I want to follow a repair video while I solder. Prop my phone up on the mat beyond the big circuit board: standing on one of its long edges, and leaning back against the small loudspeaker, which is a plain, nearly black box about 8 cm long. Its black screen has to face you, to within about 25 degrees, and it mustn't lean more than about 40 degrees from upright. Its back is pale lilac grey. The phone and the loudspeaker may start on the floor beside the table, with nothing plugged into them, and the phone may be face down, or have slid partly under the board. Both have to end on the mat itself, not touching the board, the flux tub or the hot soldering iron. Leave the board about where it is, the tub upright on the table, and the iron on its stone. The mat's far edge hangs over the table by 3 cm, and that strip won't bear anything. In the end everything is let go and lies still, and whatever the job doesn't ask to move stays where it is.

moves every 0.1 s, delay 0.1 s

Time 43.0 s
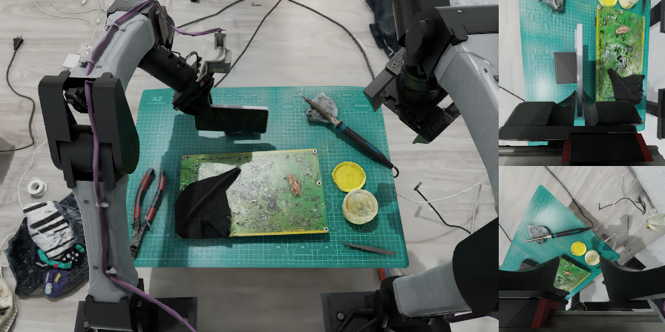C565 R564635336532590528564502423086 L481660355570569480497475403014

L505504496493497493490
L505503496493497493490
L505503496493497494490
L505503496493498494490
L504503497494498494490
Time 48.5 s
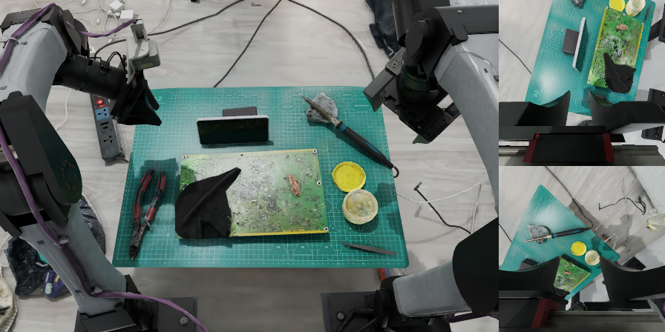C565 R564635336532590528564502423086 L454645348575565507524483404040

L501503500
L502502501
L502501501
L502501501
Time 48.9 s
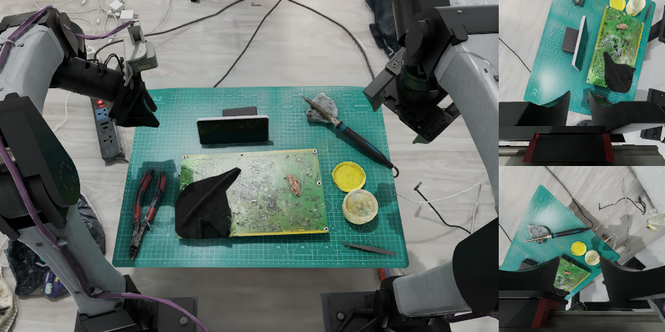C565 R564635336532590528564502423086 L454646348575565507524483404040

L502501501
L502501501
hold
hold
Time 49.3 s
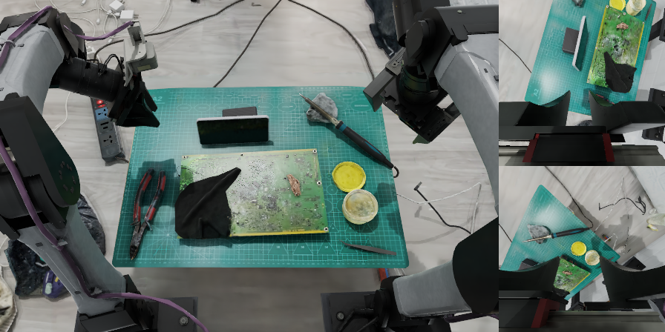C565 R564635336532590528564502423086 L454646348576565507523484404040

hold
hold
hold
hold
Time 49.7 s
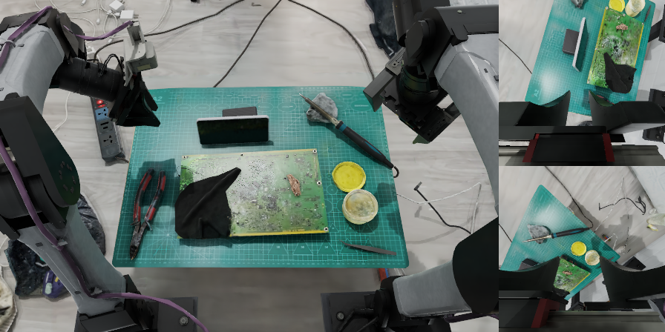C565 R564635336532590528564502423086 L454646348576565508523484404040

hold
hold
hold
hold
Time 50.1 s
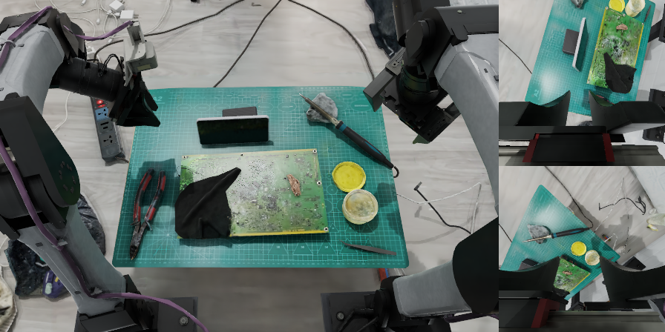C565 R564635336532590528564502423086 L454646348576565508523484404040

hold
hold
hold
hold
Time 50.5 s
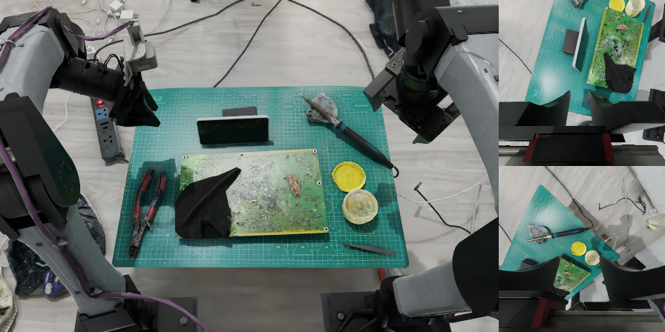C565 R564635336532590528564502423086 L454646348576565508523484404040

hold
hold
hold
hold
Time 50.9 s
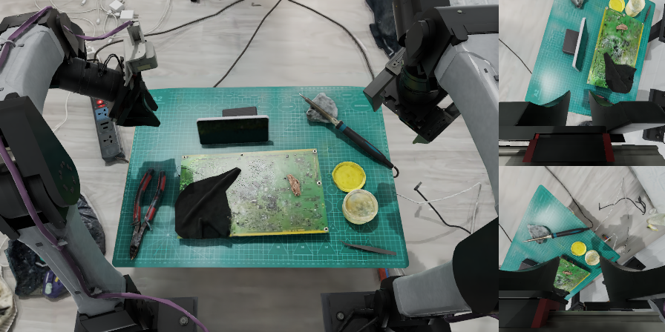C565 R564635336532590528564502423086 L454646348576565508523484404040

done
